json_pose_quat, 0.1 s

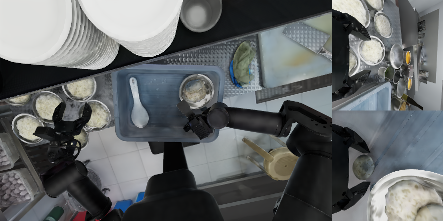R 84 -184 15, -23 -11 -97, 40 -91 1, 101. L 360 346 145, 76 -20 -61, -24 -97 1, 103. Camera 364 -81 805, -23 6 -97, -25 -97 0
{"right": {"position": [0.084, -0.184, 0.015], "rotation": [0.029, 0.971, 0.205, -0.124], "gripper": 0.101}, "left": {"position": [0.360, 0.346, 0.145], "rotation": [0.060, 0.892, -0.106, 0.436], "gripper": 0.103}}

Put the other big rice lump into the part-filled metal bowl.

{"right": {"position": [0.083, -0.184, 0.015], "rotation": [0.026, 0.970, 0.205, -0.128], "gripper": 0.089}}
